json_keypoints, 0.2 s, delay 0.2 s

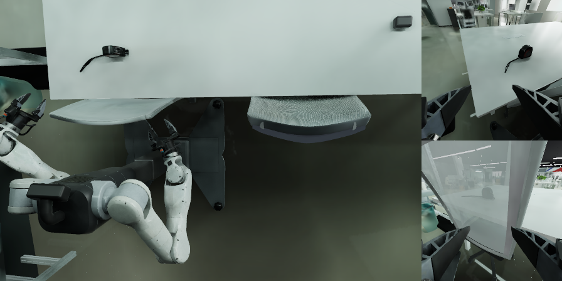R 231 -168 63, 83 47 -29, 50 -87 1, 78. L 360 397 148, 76 -33 -56, -39 -92 2, 80. Camera 322 -642 1306, -12 18 -98, -1 -98 -18
{"right": {"points": [131.3, -224.5, 97.7, 206.5, -124.8, 62.6, 255.5, -210.2, 63.3]}, "left": {"points": [268.8, 436.7, 215.5, 340.5, 351.2, 149.0, 379.3, 442.9, 147.4]}}

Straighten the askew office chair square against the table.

{"right": {"points": [125.0, -227.3, 99.6, 199.7, -127.2, 64.4, 249.2, -212.9, 64.9]}}
